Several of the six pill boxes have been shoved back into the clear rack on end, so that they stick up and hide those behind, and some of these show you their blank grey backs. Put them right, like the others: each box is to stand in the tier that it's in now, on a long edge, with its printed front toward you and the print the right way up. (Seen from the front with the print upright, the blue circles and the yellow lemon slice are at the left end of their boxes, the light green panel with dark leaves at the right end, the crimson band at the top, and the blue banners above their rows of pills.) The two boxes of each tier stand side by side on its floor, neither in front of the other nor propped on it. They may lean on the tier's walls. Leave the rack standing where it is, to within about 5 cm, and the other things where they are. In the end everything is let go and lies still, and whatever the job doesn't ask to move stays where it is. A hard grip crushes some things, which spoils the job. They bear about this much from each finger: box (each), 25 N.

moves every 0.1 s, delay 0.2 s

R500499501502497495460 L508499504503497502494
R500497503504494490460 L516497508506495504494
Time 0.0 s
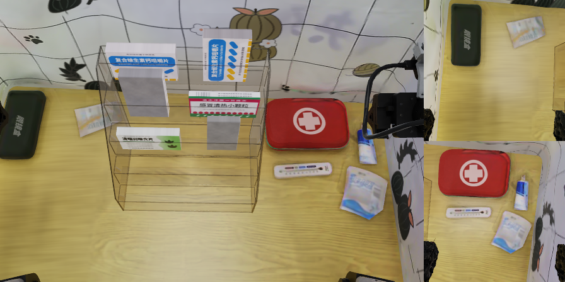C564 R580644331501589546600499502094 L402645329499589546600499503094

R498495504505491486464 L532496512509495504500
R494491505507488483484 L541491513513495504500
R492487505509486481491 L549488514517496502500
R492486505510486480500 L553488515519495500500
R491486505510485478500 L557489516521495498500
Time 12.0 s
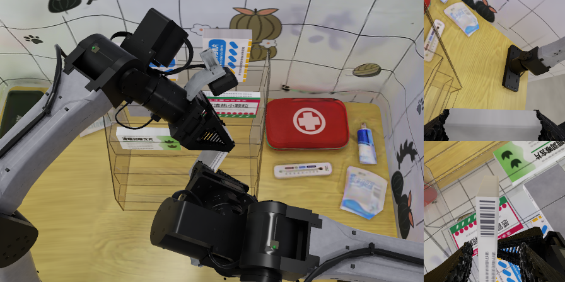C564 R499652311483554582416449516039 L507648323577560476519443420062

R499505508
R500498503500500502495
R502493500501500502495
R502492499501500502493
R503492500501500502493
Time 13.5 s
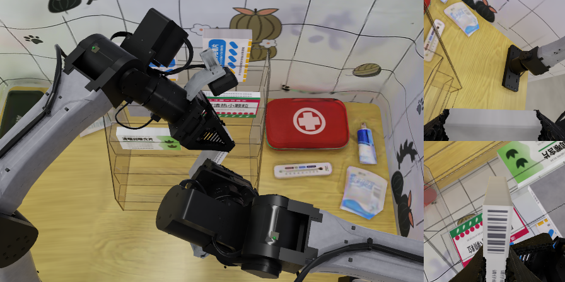C564 R500653313482554582416448516011 L507648323577560476519443420062

hold
L499500498500500501532
L497500497499501501532
L490495497498501502519
L484491497498502502500
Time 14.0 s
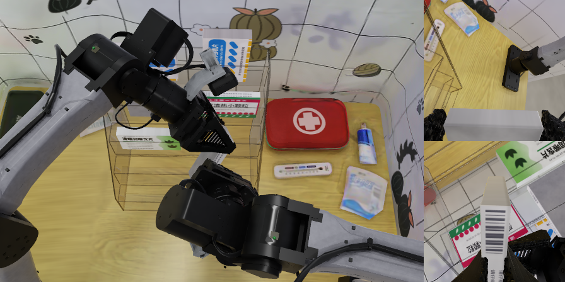C564 R500652313482554582416448516011 L507648323576560476520443421093

L478483502
L474477504502502499500
R504505499493508504500 L469468499510500498500
R508508498486515509500 L466461493516499497500
R508511501480523515500 L461463492520497497500
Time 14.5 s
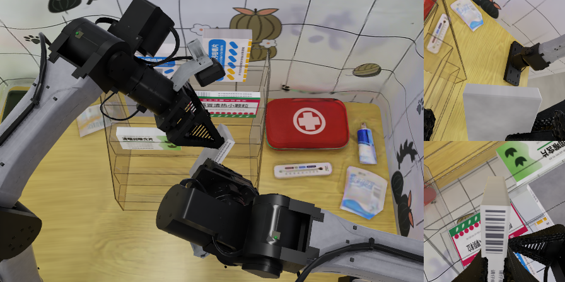C564 R501652313483554582416448517011 L499644326575562478523443421093

R509517504476528518500 L456463493524494496500
R508520508474532519500 L450470495525491497500
R506520510473535521500 L450478501525489498500
R503520514473537521500 L453483506525488498500
R502520516474538521500 L455485507524488498500
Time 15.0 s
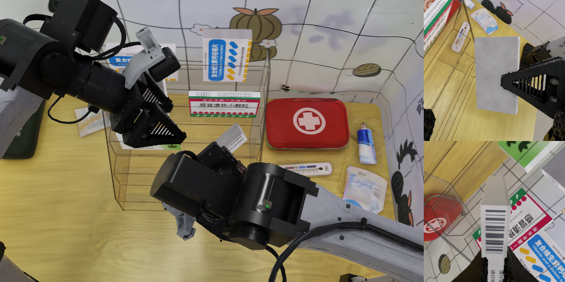C564 R503651318495569573441439553011 L482635323577564497532459414093

R500521518476536520500 L460487505523489498500
R499522519478535519500 L464487503522489499500
R498520518483528515500 L472489501518491499500
R497517517487523513500 L478491500515493499500
R497515508490514508500 L487492502512496499500
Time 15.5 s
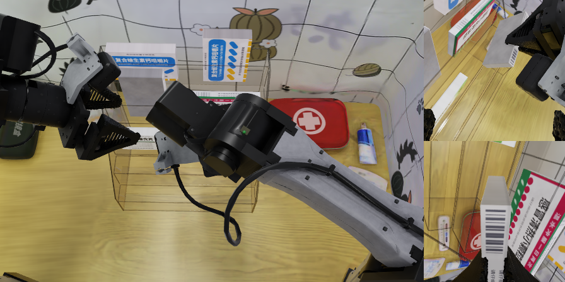C564 R504653330504582556486444582011 L465634323574563522547474416093

R497513501492509505500 L493492503510498499500
R496513496493504503500 L498491503509500499500
R496513496494503502500 L498491502509500499500
R496513497495502501500 L498491502509500499500
R496512498495502501500 L498491502509501499500
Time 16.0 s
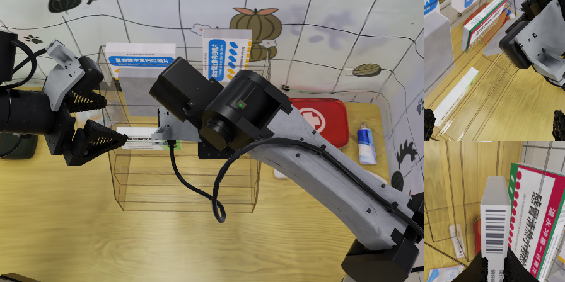C564 R504654333504585552499448585011 L462634323574562526550476417093

R497512498495502500500 L499491501508501499500
R498510499496501500500 L499493500505500499500
R500506499 L500496500
hold
hold
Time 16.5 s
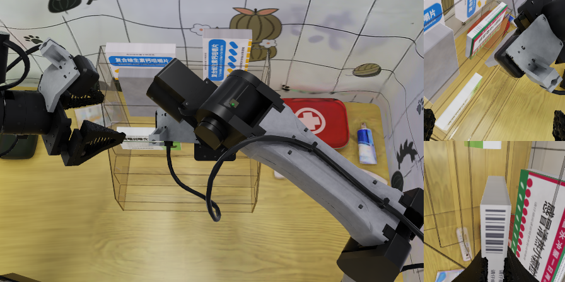C564 R503657332504587548501452587011 L462631323574559531549482415093

hold
hold
hold
R501498501
R500497501
